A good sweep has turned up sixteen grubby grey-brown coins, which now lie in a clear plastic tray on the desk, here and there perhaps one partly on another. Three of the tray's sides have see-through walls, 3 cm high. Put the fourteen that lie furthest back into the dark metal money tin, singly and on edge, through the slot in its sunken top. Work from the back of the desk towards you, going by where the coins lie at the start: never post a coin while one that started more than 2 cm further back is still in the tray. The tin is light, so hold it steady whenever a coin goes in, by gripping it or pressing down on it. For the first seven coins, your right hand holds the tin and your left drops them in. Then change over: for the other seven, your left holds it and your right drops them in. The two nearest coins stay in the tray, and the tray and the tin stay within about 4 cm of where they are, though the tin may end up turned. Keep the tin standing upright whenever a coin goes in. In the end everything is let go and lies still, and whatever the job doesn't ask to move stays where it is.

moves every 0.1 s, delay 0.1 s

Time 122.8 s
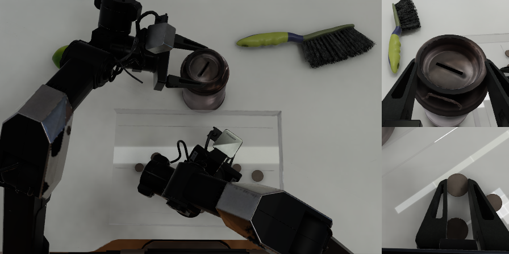C575 R519718295540571558582500443024 L507682328596526492491500400067

R495471506503510511490
R495468509505512514490
R495470510505513515490
R496472509505513515490
R496474509505513515490
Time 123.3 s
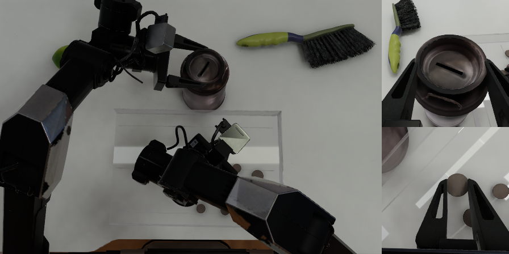C575 R516710297536578551567517428024 L507682328596526492491500400067

R496475508505513515490
R497475508506514515490
R498475507506514514490
R498475506506514514490
R497475507506514514490
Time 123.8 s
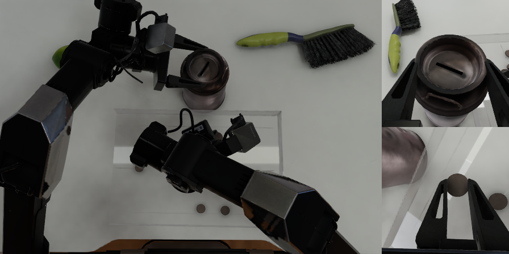C575 R513703299529583548544533417024 L507682328596526492491500400067

R498475507506514514490 L500500500500500500490
R499474507506513515490 L500500500500500500504
R499475507506513514490
R500471508506513515490
R501468509506512516490
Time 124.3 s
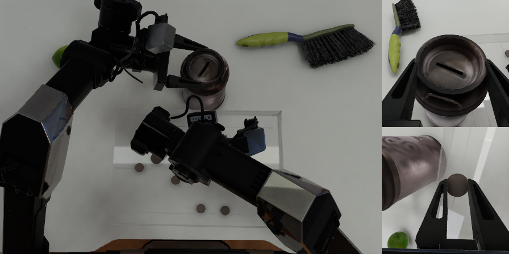C575 R510695302518586548510546412024 L507682328596526492491500400067

R503466511506511517490
R505463512506511518490
R505464514505510519490
R505466516504509519490
R506471517502508519490
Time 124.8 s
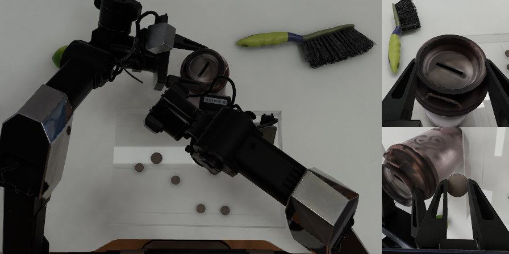C575 R510683308500588548482547414024 L507682328596526492491500400067

R506474517500507519490
R506478517498507519490
R505481518498506519490
R506482518498506519490
R507482517497505519490
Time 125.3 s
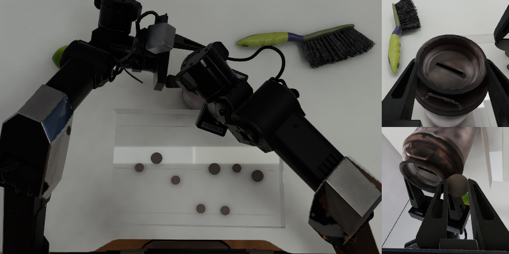C575 R508678315475587542461530413024 L507682328596526492491500400067

R507483517496505518490
R508484518496505518490
R507485520497504518490
R507488519497503517490
R508490512499503510490
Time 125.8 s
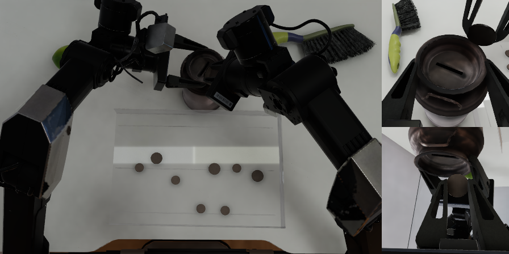C575 R508674324448579533452506412023 L507682328596526492491500400067

R506495508500503504490
R501497505499502503490
R500499505
R501501506500501501490
R502498504
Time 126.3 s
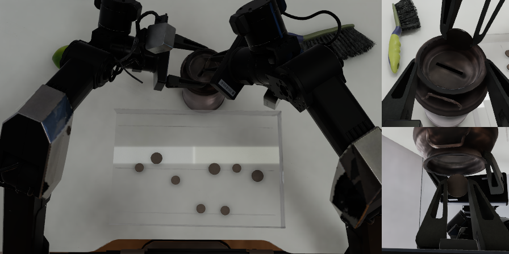C575 R507676327444577531451500413023 L507682328596526492491500400067

R502497503500502500490
R501498502501502499490
R500499502501501498490
R501497500
R502495500
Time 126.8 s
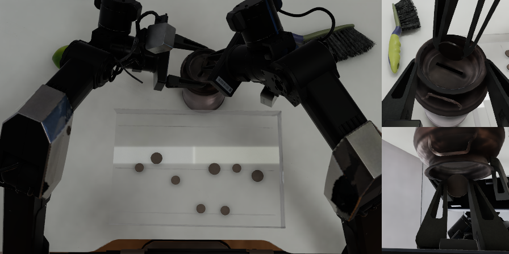C575 R507679329445578530451499413023 L507682328596526492491500400067

R503493499
R503492499
R504492498
R503492498
R502493498
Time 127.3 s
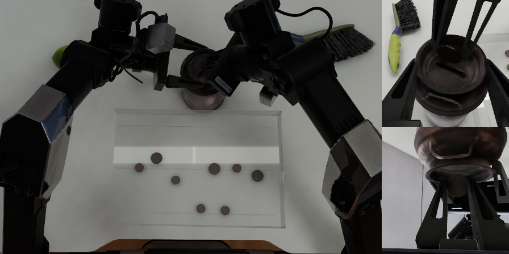C575 R507678329446578531450500413023 L507682328596526492491500400067

R501495499
R501498500
hold
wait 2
R501502499
R501505499
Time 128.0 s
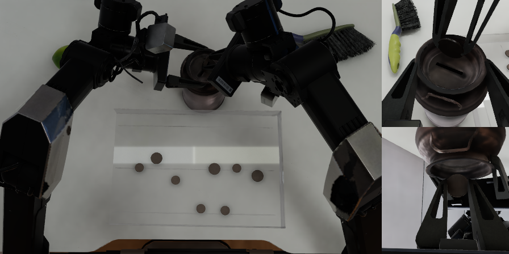C575 R507677328446578532450500413023 L507682328596526492491500400067

R501506499
R501507499
R501508499
R501506499
R501504500
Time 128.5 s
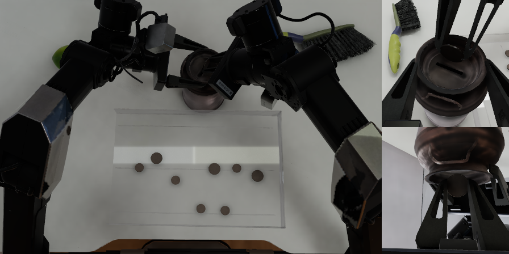C575 R508680328446578532450500413023 L507682328596526492491500400067

hold
hold
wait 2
R499503501
R498505501
R499506501
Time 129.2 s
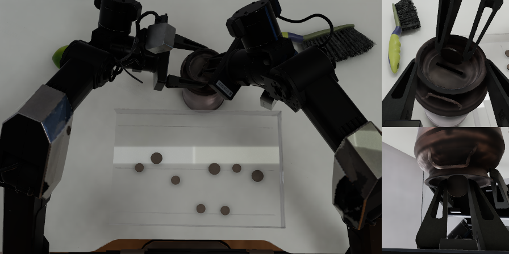C575 R507681328446578532450500413023 L507682328596526492491500400067

R500506500
R500505500
R500504500
R500502500
hold
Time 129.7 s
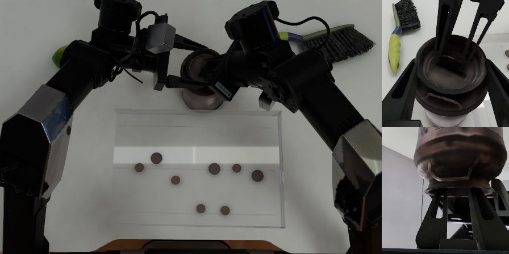C575 R507683328446578532450500413023 L507682328596526492491500400067

hold
hold
R500500500500500500514
R500500500500500500506
hold
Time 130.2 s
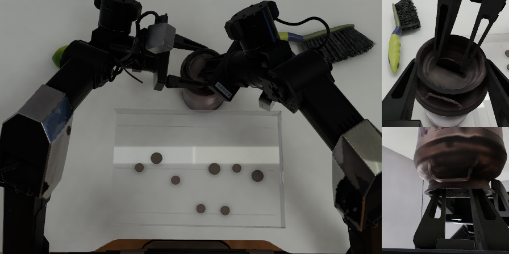C575 R507683328445578532450500413031 L507682328596526492491500400067

hold
hold
hold
hold
R501495499
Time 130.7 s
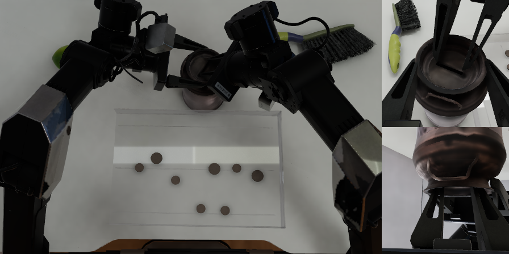C575 R507683328446578532450500413029 L507682328596526492491500400067

R502489498
R502483496503493501500
R501481495505487502500
R501488494506484502507
R499492495507482502507
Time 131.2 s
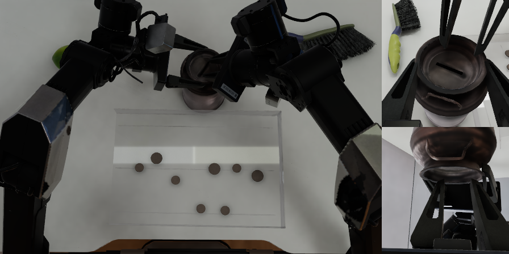C575 R507677326440575527464505407031 L507682328596526492491500400067

R498497493506482501500
R498498494506482501500
R497499494507482502500
R498500495507482502500
R498500494508483502500
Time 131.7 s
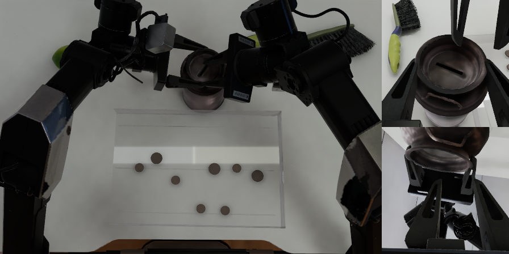C575 R506675322432572516494516402035 L507682328596526492491500400067

R498500494508483502500
R498500492509483502500
R498500492509483502500
R499500491509483502500
R499500491509484501500
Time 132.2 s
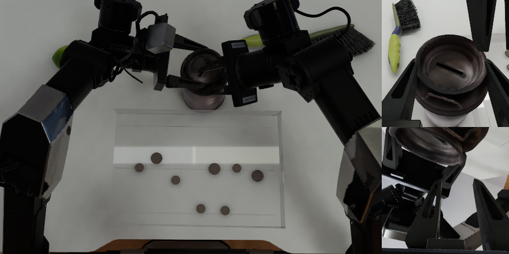C575 R505675317426567504527535410035 L507682328596526492491500400067

R499502490510484500500
R499502489511484499500
R500505486511485496500
R500506483511486493500
R499508480510487490500
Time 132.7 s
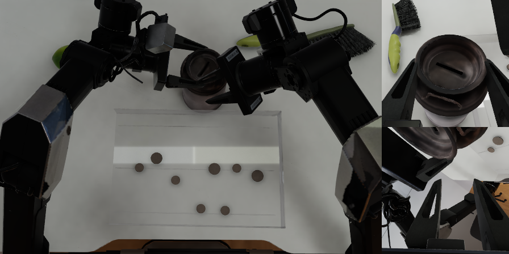C575 R506678312430571498552549429035 L507682328596526492491500400067

R499509479509488488500
R499512479508490485500
R498514480507492483500
R495515480506494482500
R492516482506496482500
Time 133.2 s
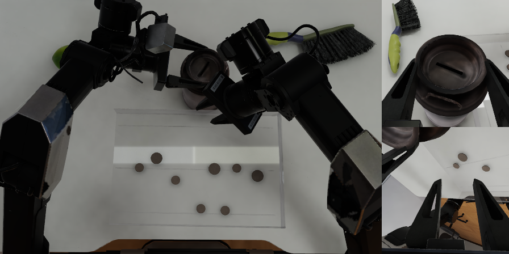C575 R507684304452588501573541445035 L507682328596526492491500400067

R488520483506498482500
R485521484506500482500
R482521485508501483500
R479521487510502484500
R478521487511501485500
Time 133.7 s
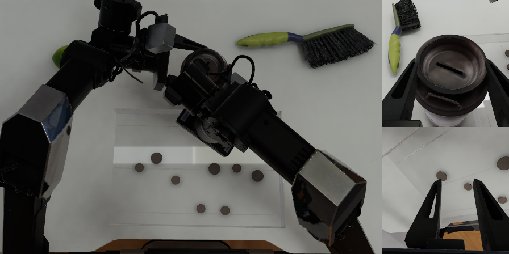C575 R501694298483597517582524447035 L507682328596526492491500400067

R477521488512500486500
R477520489514498487500
R477519490515496488500
R478517492515495489500
R480515494515494490500
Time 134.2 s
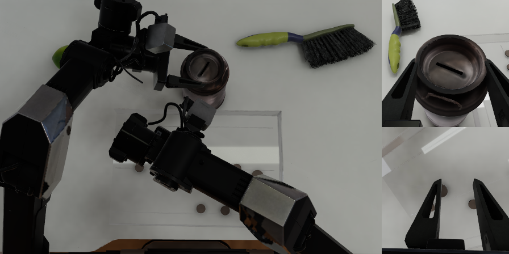C575 R492703294504591542588517455035 L507682328596526492491500400067

R481514495515493490500
R483513494514492489500
R484514494514490488500
R484514495513490489500
R490510495507494493500
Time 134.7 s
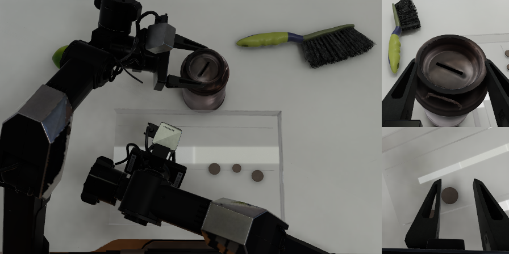C575 R485708293512574566595511471035 L507682328596526492491500400067

R493509495504495494500
R494509498504494494500
R493509498504494494500
R494508496503495494500
R495506497501497497500
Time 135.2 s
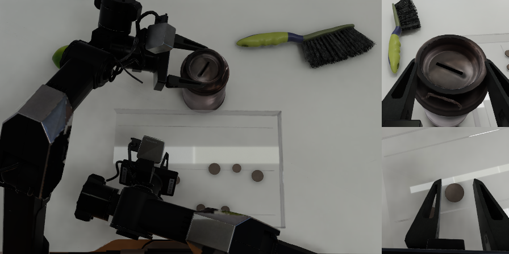C575 R482711292513568572598503480035 L507682328596526492491500400067

R496507498498498499500
R497506499497498499500
R497507499496497499500
R498506499497498500500
R499503500
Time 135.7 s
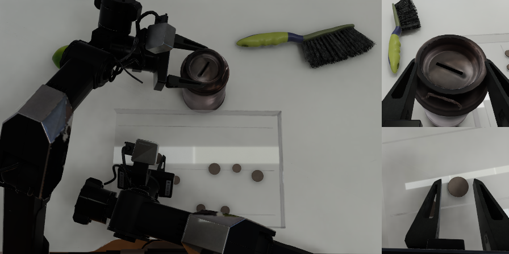C575 R481715291512570571599500484035 L507682328596526492491500400067

hold
hold
hold
R500503500
R501506500
R503508500
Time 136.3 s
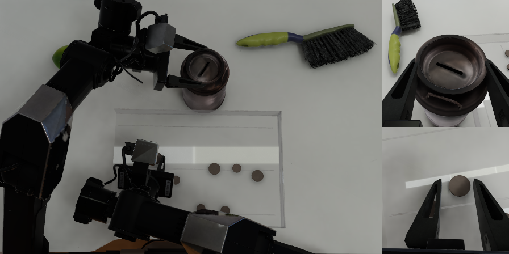C575 R481716291511570571599500484035 L507682328596526492491500400067

R502505500
R501505500
R501506501
R501505500
R501502500
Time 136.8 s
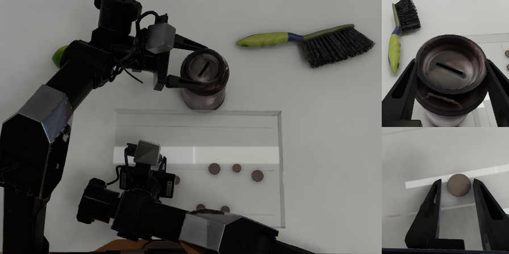C575 R481718291511570571599501484035 L507682328596526492491500400067

hold
hold
R501501500499500499480
R501501500499500499480
R500501501500500500488
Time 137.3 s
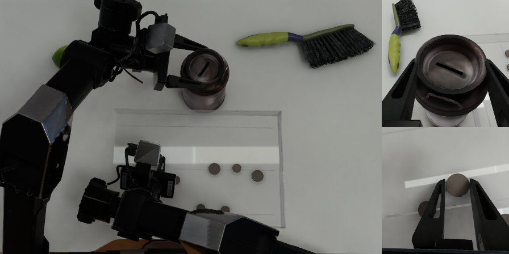C575 R481718291512570570599500484024 L507682328596526492491500400067

R500501500500500500492
R500501500500500500492
R500501500500500500492
R501495500501501500490
R501489501
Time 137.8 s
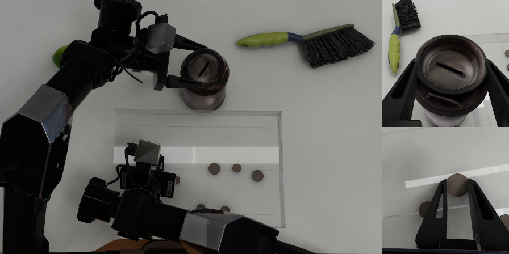C575 R482718291512570570599500484024 L507682328596526492491500400067

R504480503499505506490
R506473506497509511490
R510472508494511513490
R511473508492512515490
R513477507491512515490
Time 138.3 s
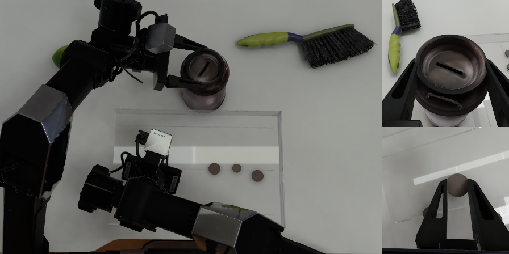C575 R484710293511577563595510472024 L507682328596526492491500400067

R513478508491511514490
R514478507491511514490
R514479507491512514490
R516478508491512514490
R516478509492512514490
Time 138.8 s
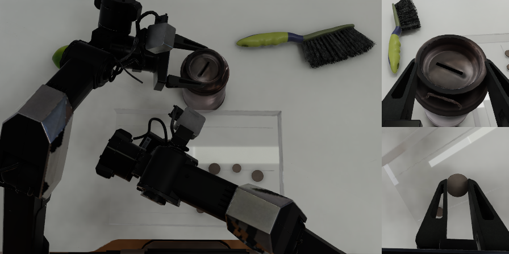C575 R491701296501590545582525449024 L507682328596526492491500400067

R518476510492512514490
R519477509491512514490
R520477510491512514490
R521477511492512514490
R522477511492513514490
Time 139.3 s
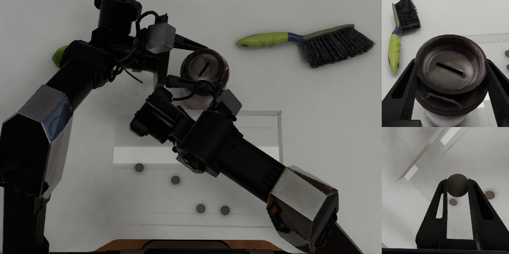C575 R498692300488594531565531431024 L507682328596526492491500400067

R522477511492513514490
R520478512493513514490
R520479512493513513490
R517481513493514513490
R514483514494515513490
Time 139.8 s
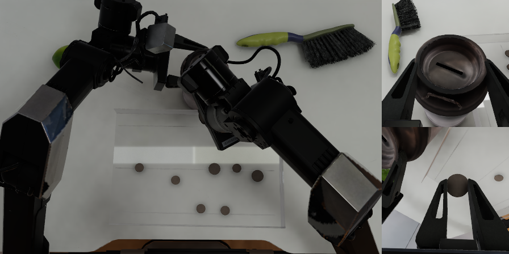C575 R507682306469593520538531413024 L507682328596526492491500400067

R511485514495515512490
R509485514496516512490
R506488514496516511490
R506489514496516511490
R504491514495516510490
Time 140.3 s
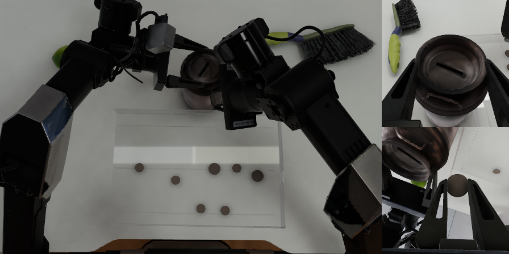C575 R511677312457588521506527404024 L507682328596526492491500400067

R503492514495517510490
R501492515496517510490
R501494514496516510490
R501494514495516510490
R500495514495516510490
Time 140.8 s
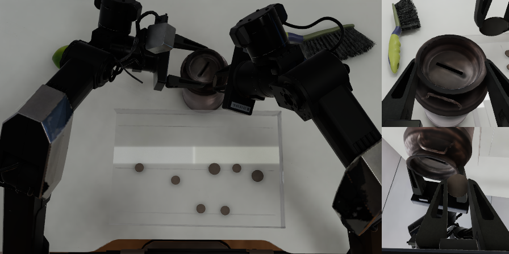C575 R511674320449582527473515405024 L507682328596526492491500400067

R498498516495516510490
R497502516494515509490
R496505512495510506490
R496508509497506503490
R495509506498504501490
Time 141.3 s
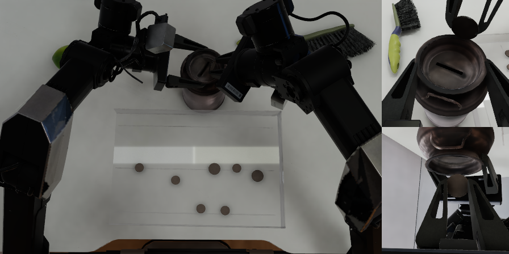C575 R510675326445578532453502412024 L507682328596526492491500400067

R496508504499503501490
R496506503
R497506501
R497505501
R496506501
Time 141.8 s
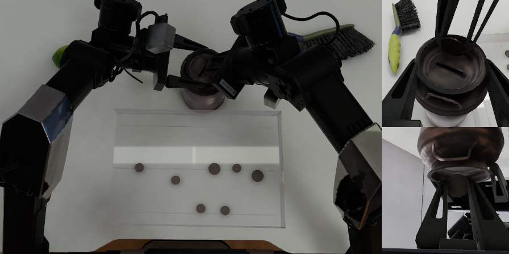C575 R508679328445577532451501413024 L507682328596526492491500400067

R497503500
R498500500
hold
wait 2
R498502500
R497505500
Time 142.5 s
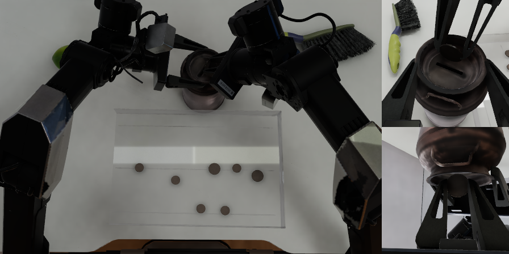C575 R508680328445577532450501413024 L507682328596526492491500400067

R497507499
R498506499
R499504499
R499502500
R500502499
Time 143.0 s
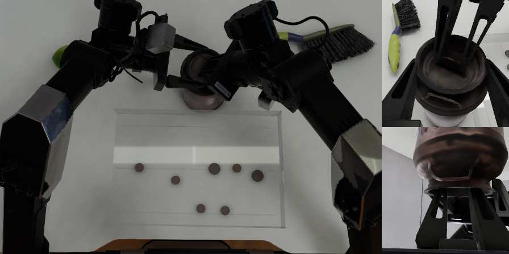C575 R507683329446578532450501413024 L507682328596526492491500400067

hold
hold
hold
hold
R500499500499500500514
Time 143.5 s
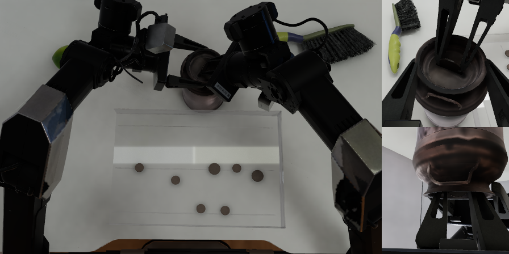C575 R507684328446578532450501413024 L507682328596526492491500400067

R499499500499500500506
hold
R500502500
hold
hold
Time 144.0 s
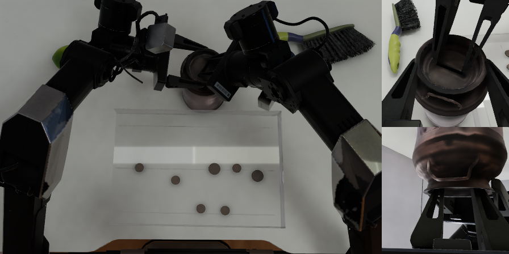C575 R507683328446578531450500413029 L507682328596526492491500400067

hold
R501494499
R503488498
R502482494505496498500
R501479489509492496500
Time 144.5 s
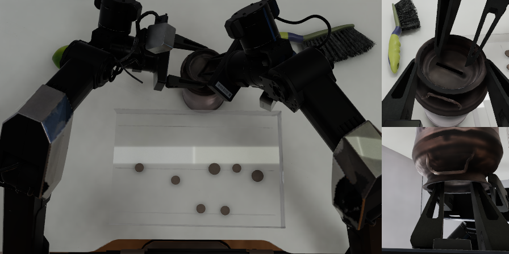C575 R507680327446578531452502412029 L507682328596526492491500400067

R499484484510488493500
R496487482511486491500
R495493483510486490500
R494496483510486490500
R495497484510486490500
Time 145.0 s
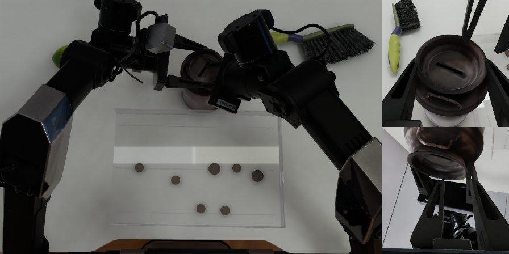C575 R506676320451581534475524406029 L507682328596526492491500400067

R495497483509485489500
R495499483509485489500
R494500484509486489500
R494502484509486489500
R493502484508485489500
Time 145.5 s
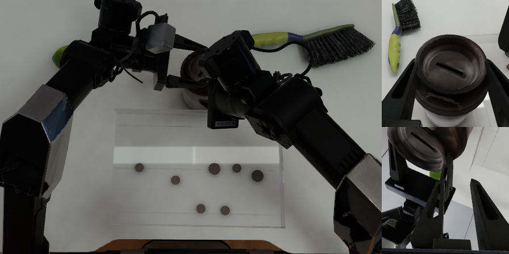C575 R504676314458583536502540409029 L507682328596526492491500400067

R492504484508486488500
R491506484508486488500
R488508483508485488500
R487510484508486487500
R484511485508486487500
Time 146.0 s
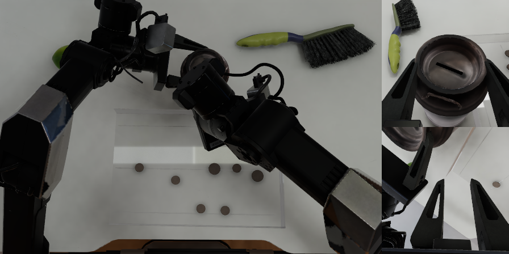C575 R500679306468586540536551422029 L507682328596526492491500400067

R483515485507486487500
R482518485507486486500
R481518485508487486500
R480519486508487487500
R479519486507486487500
